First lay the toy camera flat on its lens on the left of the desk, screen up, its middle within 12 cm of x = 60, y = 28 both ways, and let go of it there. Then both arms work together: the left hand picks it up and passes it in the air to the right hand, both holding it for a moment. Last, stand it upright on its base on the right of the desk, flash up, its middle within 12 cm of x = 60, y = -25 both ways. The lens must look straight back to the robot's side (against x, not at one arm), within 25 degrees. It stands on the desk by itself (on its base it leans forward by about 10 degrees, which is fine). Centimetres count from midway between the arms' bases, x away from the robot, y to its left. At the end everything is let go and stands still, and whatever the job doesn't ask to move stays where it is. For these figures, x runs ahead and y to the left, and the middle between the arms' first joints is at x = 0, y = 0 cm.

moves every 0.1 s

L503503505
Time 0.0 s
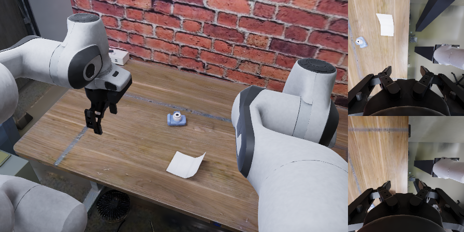C544 R564675370499600498465498406085e525589260 L448673414500600498467498406085e408589304

L507505510
L516512523500498500500
L524519535
L535528550498495501500
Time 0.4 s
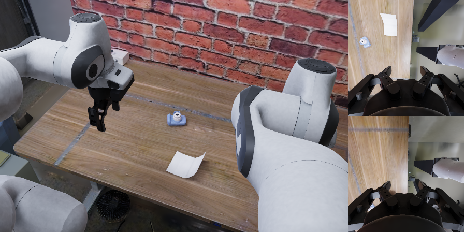C544 R564675370499600498465498406085e525589260 L451675419501600501468501405085e410587309

L544535560497493501500
L551540567496491501500
L554543571496490501500
L555544573496488500500
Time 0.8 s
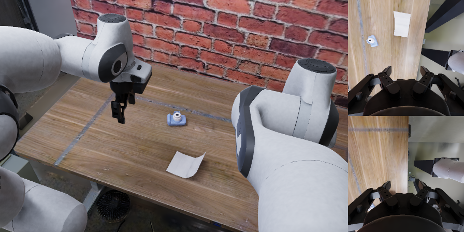C544 R564675370499600498465498406085e525589260 L462684437500600501476501403085e419581331

L555543573497488500500
L553542573497487500500
L552541573498487500500
L551541573499487500500
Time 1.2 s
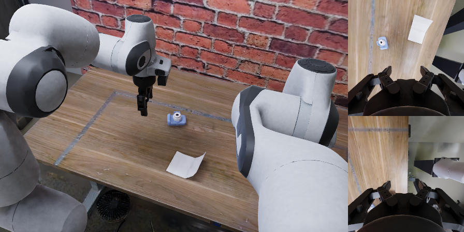C544 R564675370499600498465498406085e525589260 L476695456501600500488500401085e429584357

L550541574499488501500
L549543573499489502500
L549545573500490502500
L544546566500492502500
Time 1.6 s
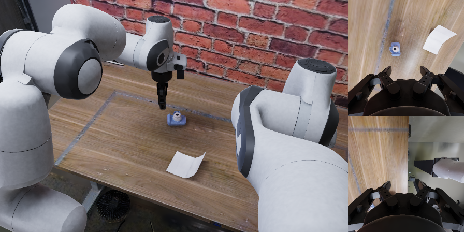C544 R564675370499600498465498406085e525589260 L490706476502600500499500400085e439594378

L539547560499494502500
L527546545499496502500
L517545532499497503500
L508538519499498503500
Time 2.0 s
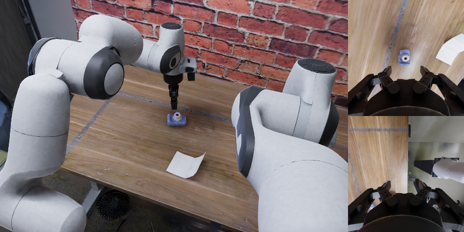C544 R564675370499600498465498406085e525589260 L498719488502600499503499400085e445606392

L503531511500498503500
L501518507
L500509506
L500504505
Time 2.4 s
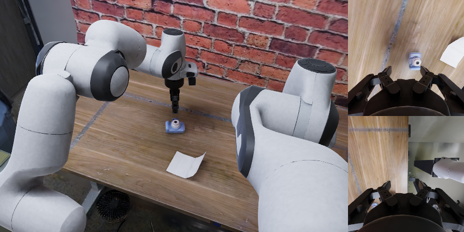C544 R564675370499600498465498406085e525589260 L499725489502600498504498400085e447610395

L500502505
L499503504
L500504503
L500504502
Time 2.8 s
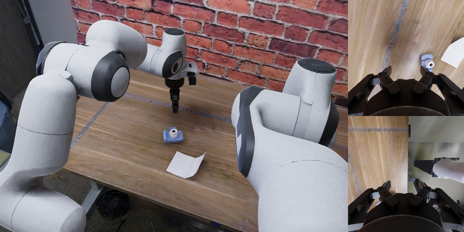C544 R564675370499600498465498406085e525589260 L499725489500600499505499400085e447611395

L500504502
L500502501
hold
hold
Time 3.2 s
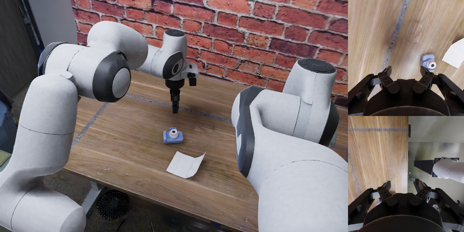C544 R564675370499600498465498406085e525589260 L499726490500600500505500400085e448611395

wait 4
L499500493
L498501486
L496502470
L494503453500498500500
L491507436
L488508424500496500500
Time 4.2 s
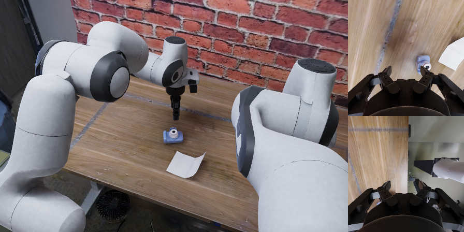C544 R564675370499600498465498406085e525589260 L499729481500600500507500400085e448608392

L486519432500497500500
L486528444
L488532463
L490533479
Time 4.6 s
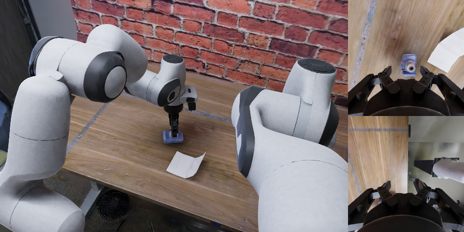C544 R564675370499600498465498406085e525589260 L497737467500600500508500400085e448604388

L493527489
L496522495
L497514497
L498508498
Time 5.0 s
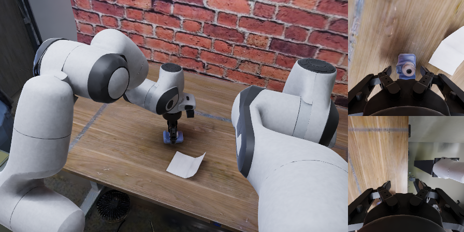C544 R564675370499600498465498406085e525589260 L496744465500600500509500400085e449606389

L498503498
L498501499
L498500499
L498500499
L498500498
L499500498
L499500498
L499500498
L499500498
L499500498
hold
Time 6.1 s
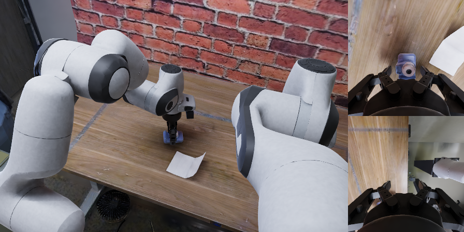C544 R564675370499600498465498406085e525589260 L496744465500600500509500400085e449606390

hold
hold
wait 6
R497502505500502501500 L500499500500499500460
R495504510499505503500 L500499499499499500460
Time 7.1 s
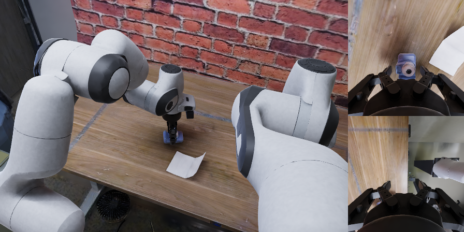C544 R564675370499600498465498407085e525589261 L496744465500600500509500400076e449606389

R490508521498511507500 L499500499499500500460
R484512532496518511500 L499500499499500500460
R481517542492526516500 L499500499499500500460
R480521548489531519500 L500501499499500500460
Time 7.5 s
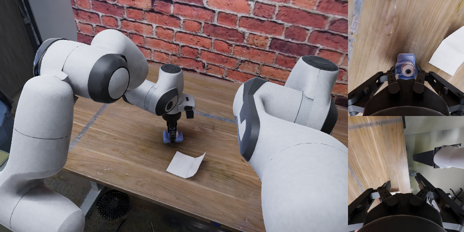C544 R560676376489599498449493414085e527586267 L496744465500600500509500400054e449606389

R481522550486535521500 L500501499499500500460
R483522550484537521500
R484520546482538521500
R485518542481539521500
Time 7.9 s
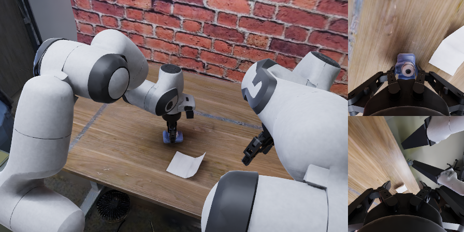C544 R554681388470595495428474436085e533581284 L496744465500600500509500400054e449606389

R487515538480539520500 L500493500
R488513536479539519500 L500486500
R488512535479538519500 L501478500496503497490
R487511535478538519500 L502472501493505494490
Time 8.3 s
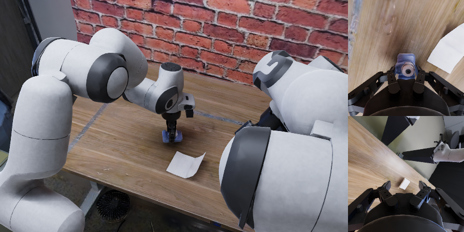C544 R549685398451587495416451475085e539581299 L495743464499600499509499400054e448605389

R487512535477537519500 L506469499486510487490
R487512534477536519500 L508468498482514481490
R487512534476536520500 L511471497480518475490
R487513534476535520500 L514474497481520470490
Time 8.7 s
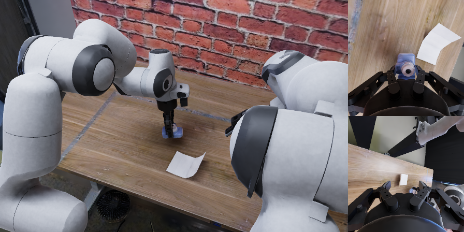C544 R544688408434575501427435522085e545583311 L496732461514597478493479402054e440603390

R486513534475535521500 L517477496484520466490
R486513535475534522500 L521480495486520463490
R485512535475533523500 L523484495491518460490
R485512535475533524500 L525485496495516458490
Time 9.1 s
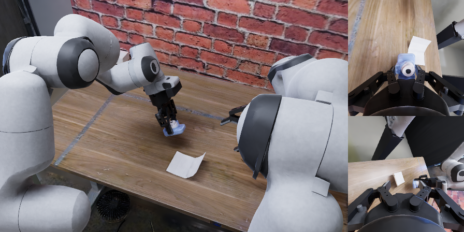C544 R539692418422561511456433559085e548585320 L498725456539583460465473410054e430604394

R484513536475532526500 L524486496500512457490
R482513536476531527500 L523485496503509456490
R479515538476529528500 L522484495507504456490
R476516539477528529500 L520483493509500457490
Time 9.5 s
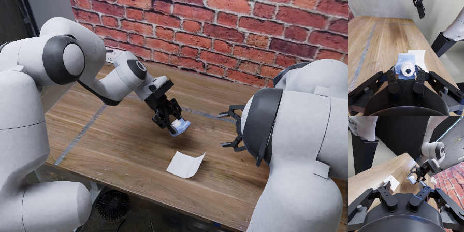C544 R533695428414544526496443582085e551589328 L504720454566561456449494414054e421607397

R469517540478525529500 L518483491512496460490
R464519541480523529500 L516483491513493462490
R458520538485516521500 L515484492513491468490
R454520534490510514500 L513486494512489473490
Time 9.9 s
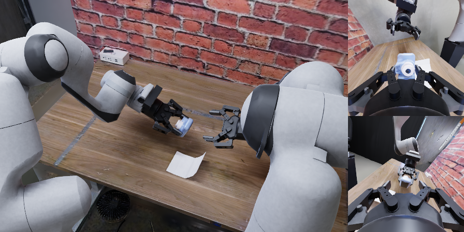C544 R523699438412527540528460588085e553593336 L509715450586536465456521413054e412608398

R459518529494505507500 L512489497509490481490
R466513525496503504500 L510491499507492486490
R477510519497502502500 L508495503505494491490
R486508516497502502500 L506497506504495495490
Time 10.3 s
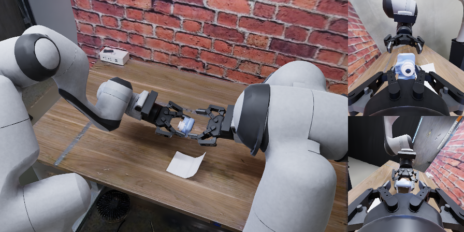C544 R512702443412524540530464588085e551596341 L511712447592526471463531412053e408608397

R493507512498502501500 L504499508503496497490
R497506510498502501500 L503500509502496498490
R498506508498502501500 L503501509502496498490
R498506507498502501500 L503501509502496498490
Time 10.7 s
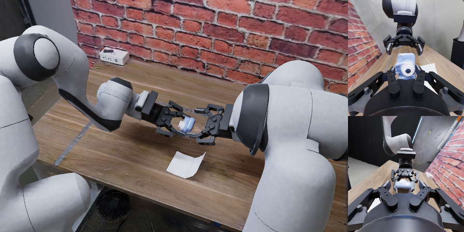C544 R512702444412525540531464588085e551597341 L511712448593526473465532412053e408608397

R498506507498502501500 L502501507502497498490
R498506507498502501500 L501501504
R497506506 L501501502
R498505505
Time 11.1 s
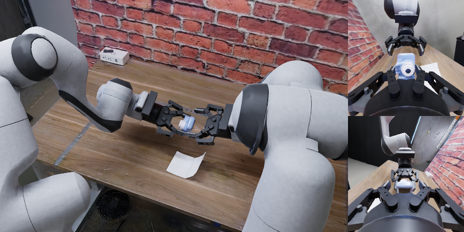C544 R511703445412525542532465588085e551597342 L511712449594525475467534412053e407609398

R498503503
hold
hold
R501498499
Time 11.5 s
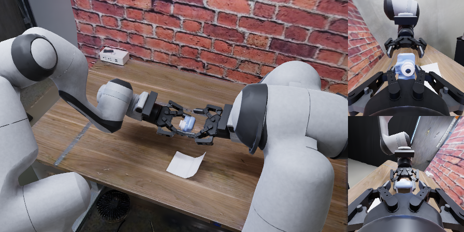C544 R511704446412524542532466588085e551598343 L512712449594524475468534412053e407609398

R501498499
R501498499
R501498499
R501498499
R501498499
R501498498
R501498498
R501498498
R501498498
R501498498
R501498498
R501498498
R501498498
R501499498
R501499498
R501500498
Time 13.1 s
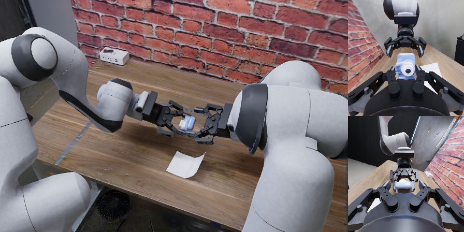C544 R511703446412524542532466588085e551598343 L512712449594524475468534412053e407609398

R500501498
R500501498
R500501498
hold
hold
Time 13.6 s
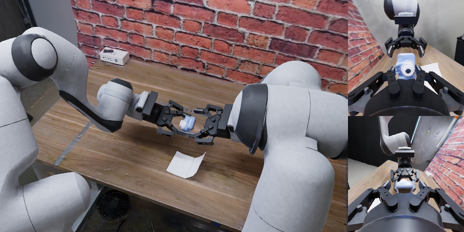C544 R511704446412525542532466588085e551598343 L512712449594524475468534412053e407609398

hold
hold
R500500500500500500460
R500500500500500500460
R500500500500500500460
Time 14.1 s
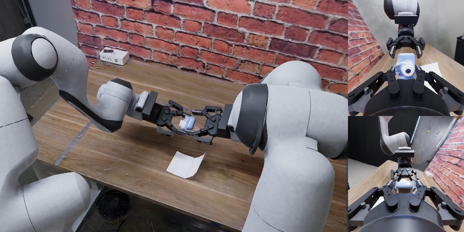C544 R511703446413525542533466588061e551598343 L512712449594525475467534412053e407609398

R499500500500500500460
R500500500500500500460
R499500500500500500460
R499500500500500500460
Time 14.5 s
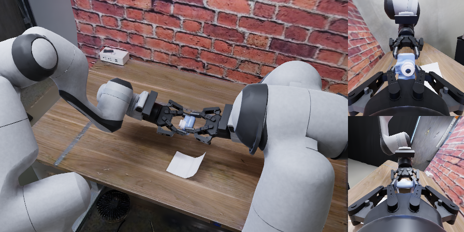C544 R511703446413525542533466588049e551598343 L512712449594525475468534412053e407609398

R499500500500500500460
R499500500
R499500500
R499500500
R499500500
R499500501
R499500501
R499500501
R499500501
R499500501
R499500501
R499500501
R499500501
R499500501
R499500501
R499500501
R499499501
R500499501
R500499501
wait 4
L500499498500501500531
L500499498500501500531
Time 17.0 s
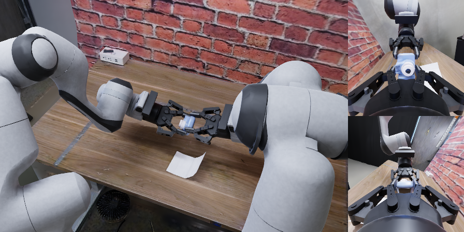C544 R511703446413525542533466588049e551598343 L512712449594525475468534412057e407609398

L500499498500501500531
L499501500501500500524
R503501500 L497502504502499501512
R503501500 L496502506
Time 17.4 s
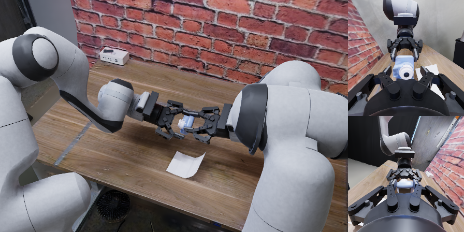C544 R510703446412525541532466588049e551598342 L512712447593524473467533412085e407609398

R503501500 L496502506
R503501500 L496502506
R503500500 L497502505
R502500500 L498502503
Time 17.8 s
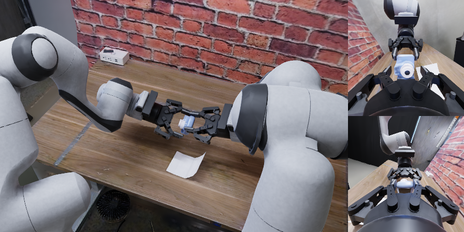C544 R511703446413525542532466588049e551598342 L512712449593525475467533412085e407608398

L500502501
hold
R506500497 L495499501
R513500494 L489498503
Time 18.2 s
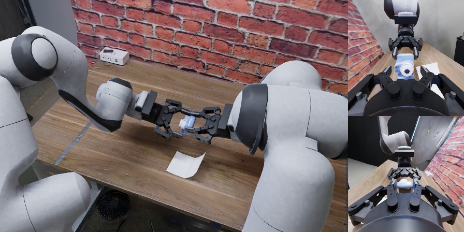C544 R512703446413525542533466588049e551598342 L511712449593525475467534412085e407608397

R515503494504495497490 L474494507499500500500
R513505494507491494490 L461489510499500501500
R500510498513484489490 L444489515496498507500
R488513504518479485490 L432491520493496513500
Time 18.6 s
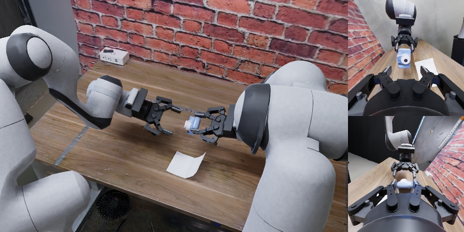C544 R516704445412528539525458587049e552598343 L499712453593529476467533411085e404606395

R478517510523473482490 L428499522491494520500
R472523514526470480490 L429505523489492524500
R470527517528468480490 L434513523489490526500
R471529518530467480490 L439520525489488527500
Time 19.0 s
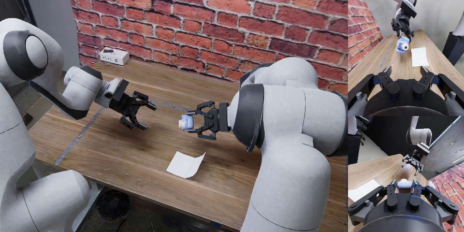C544 R510705447410536526497437578049e550600345 L478714459587546480468519407085e404601389

R473529517531467481490 L444526526490487526500
R476528517532467482490 L447529526491487524500
R477526516533467484490 L455526524493490518500
R478525516533467484490 L461523522494492514500
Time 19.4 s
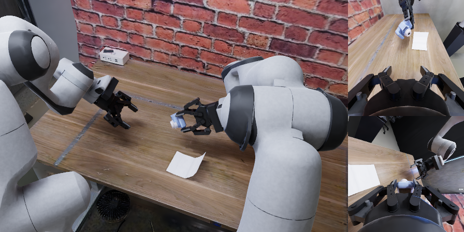C544 R502710451412547510461419544049e547605352 L458722467573567486477504403085e405600388

R479525516534467485490 L473518518496494509500
R479525516534467486490 L482516515496495505500
R479524515534467487490 L493513511497497502500
R479525515534467487490 L500511508497498501500
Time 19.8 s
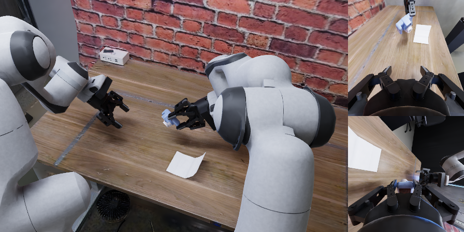C544 R497713454417556502444417506049e545608355 L451725469570571488481502402085e405600388

R479525515534467487490 L504509507497499501500
R479525515534467487490 L505507506497499500500
R479525515533467487490 L505507506
R479525515533467487490 L504507506
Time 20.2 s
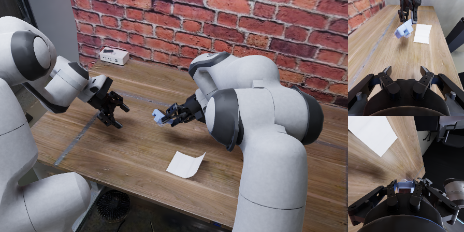C544 R491716457424566499440430461049e541610357 L451725470569571488481501402085e405601389

R479526516533466486490 L503506505
R478527516533466486490 L502505504
R477529517533466485490 L501502502
R476530518532466484490
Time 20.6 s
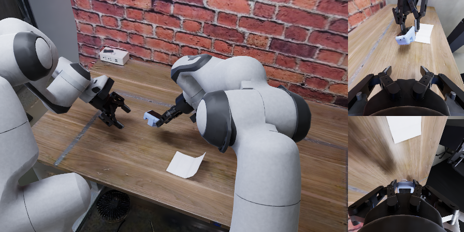C544 R485721461436577501453461421049e536612359 L452728471570570487482499402085e405603391

R476534518530468483490 L500498499
R475536518529469482490 L499497498
R480542515523474485490 L500497498
R485547512518479488490 L500497498
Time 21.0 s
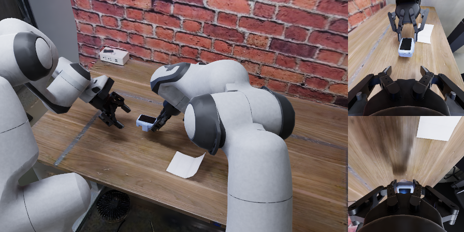C544 R479729464447585507473491404049e531615361 L452728472570570487482499402085e405603391

R492546509511486492490 L500497498
R497543508506491495490 L500497498
R499534507503494497490 L500497498
R498525507503495498490 L500497498
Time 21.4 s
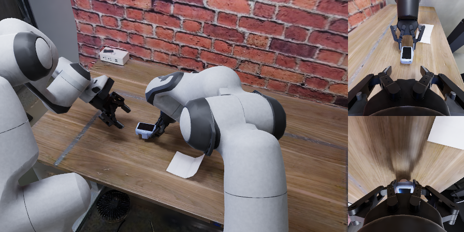C544 R478738465450586509479497402049e529620364 L452728472570570487482499402085e405603391

R498517507502496498490 L499497498
R497512506502496498490 L499498498
R497510505502496498490 L499499498
R497510504502496498490 L499500498
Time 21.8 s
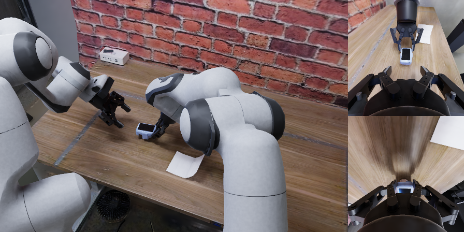C544 R478739465450586509479498402049e529621364 L452727472570570487482500402085e405603391

R497510504502496498490 L499501498
R497511503502496498490 L499501498
R496510503501497499490 L499501498
R497508503 L500501498
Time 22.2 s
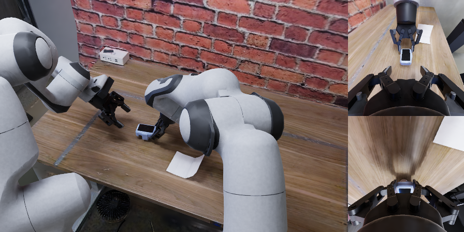C544 R478741466451587509481499402049e529622365 L452727471570570487482499402085e405603391

R498506502
R500505500
R501505498
R501505498
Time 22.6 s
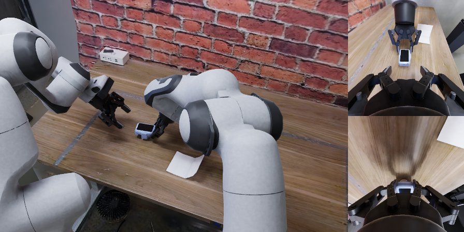C544 R477741467451587509482500402049e529623365 L452727471570570486482499402085e405603391

R501505497
R501505497499499500536
R501505497499499500536
R501505497499500500536
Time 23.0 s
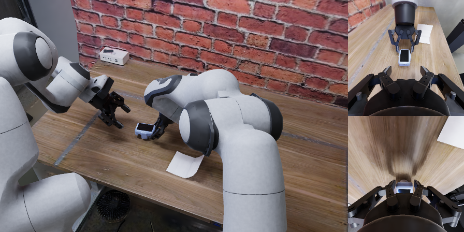C544 R477742467451587509482500402062e529623366 L452727471570570487482499402085e405602391

R501504498499500500528
R501499500500500500517
R501495502501500500506
R501493501
